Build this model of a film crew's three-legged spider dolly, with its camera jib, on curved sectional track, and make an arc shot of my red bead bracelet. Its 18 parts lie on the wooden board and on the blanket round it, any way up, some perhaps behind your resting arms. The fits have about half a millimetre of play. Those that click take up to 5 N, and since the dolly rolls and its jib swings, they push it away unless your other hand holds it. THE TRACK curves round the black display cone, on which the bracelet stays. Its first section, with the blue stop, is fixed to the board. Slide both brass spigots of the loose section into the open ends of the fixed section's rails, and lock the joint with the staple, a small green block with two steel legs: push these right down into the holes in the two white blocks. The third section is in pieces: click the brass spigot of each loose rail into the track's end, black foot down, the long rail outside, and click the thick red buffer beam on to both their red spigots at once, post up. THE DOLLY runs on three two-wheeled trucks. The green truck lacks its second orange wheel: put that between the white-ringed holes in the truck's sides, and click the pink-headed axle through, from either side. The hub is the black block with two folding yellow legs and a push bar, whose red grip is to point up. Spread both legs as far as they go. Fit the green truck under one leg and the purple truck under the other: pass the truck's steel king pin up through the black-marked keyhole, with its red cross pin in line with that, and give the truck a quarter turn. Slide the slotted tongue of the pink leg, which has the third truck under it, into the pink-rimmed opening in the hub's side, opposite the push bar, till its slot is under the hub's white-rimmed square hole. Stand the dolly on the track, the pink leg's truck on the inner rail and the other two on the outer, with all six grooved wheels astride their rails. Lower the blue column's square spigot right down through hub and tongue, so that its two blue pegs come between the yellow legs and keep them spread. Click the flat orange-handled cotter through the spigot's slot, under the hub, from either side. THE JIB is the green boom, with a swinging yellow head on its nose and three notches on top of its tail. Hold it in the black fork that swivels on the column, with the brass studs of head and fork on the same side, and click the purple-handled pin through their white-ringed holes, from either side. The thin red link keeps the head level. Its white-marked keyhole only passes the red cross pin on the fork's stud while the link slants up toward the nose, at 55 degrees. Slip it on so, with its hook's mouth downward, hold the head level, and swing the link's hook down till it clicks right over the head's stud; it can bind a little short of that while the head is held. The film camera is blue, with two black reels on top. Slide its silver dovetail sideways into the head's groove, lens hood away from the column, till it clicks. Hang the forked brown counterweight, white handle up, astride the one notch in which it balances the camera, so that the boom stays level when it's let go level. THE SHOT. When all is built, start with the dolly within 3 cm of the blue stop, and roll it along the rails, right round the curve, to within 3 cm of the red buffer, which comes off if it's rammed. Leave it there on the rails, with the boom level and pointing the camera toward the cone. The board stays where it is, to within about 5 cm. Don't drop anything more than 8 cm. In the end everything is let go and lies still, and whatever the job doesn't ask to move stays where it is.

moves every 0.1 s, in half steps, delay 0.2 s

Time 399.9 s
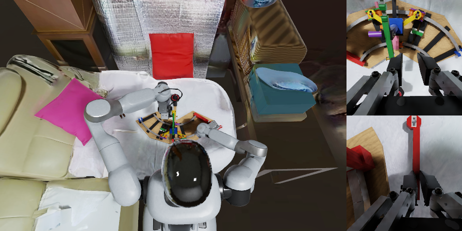C562 R585846393541586530553504415010e615744315 L491778393502600502400502503026e417675343

R502514498
R503516496
R500500500
R500500500
hold
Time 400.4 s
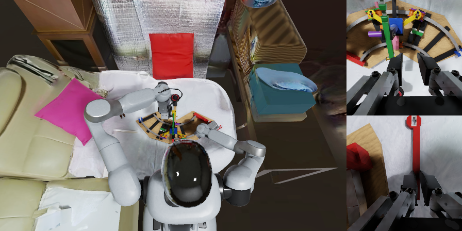C562 R585848394542586530552504415010e614745315 L491778393502600502400502503026e417675343

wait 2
R500502500500500500520
R500502498500500500520
R500500498500500500517
R503502494500500500506
R505504495
R505504495
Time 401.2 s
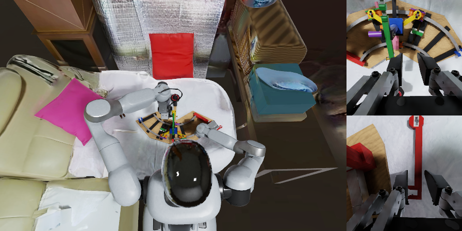C562 R585847394541586531553505415028e614745316 L491778393502600502400502503026e417675343

R503504494
R503502494
R503486494493502505515
R503470492490502513515
R509466505486500524511
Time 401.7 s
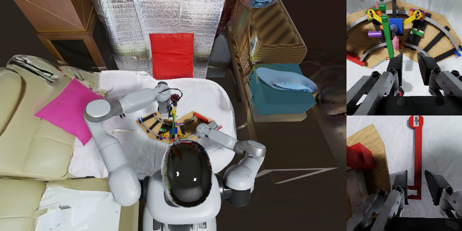C562 R585847393539588527552503415036e616743315 L491778393502600502400502503026e417675343

R512474514481500531500
R522478518481502531500
R526482518481502531500
R528484516479502531500
R528484518481504529500
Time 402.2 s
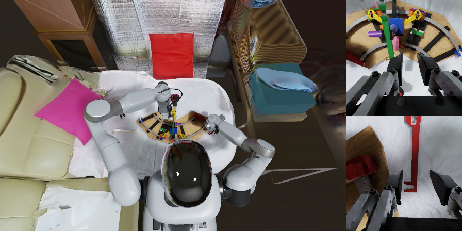C562 R586842393514598511553502415043e622738314 L491778393502600502400502503026e417675343

R528484518481504529500
R530486513479504531500
R530486515477504531500
R530486515477504529500e456512538
R522492512487506516500e468514521
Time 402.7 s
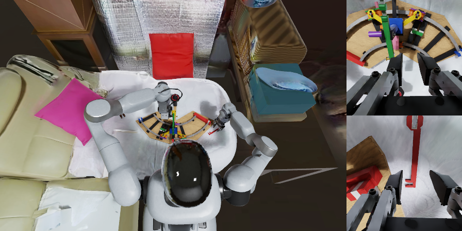C562 R590838396482598489553500415043e621736318 L491778393502600502400502503026e417675343

R511500506497506506500
R504502499
hold
hold
hold
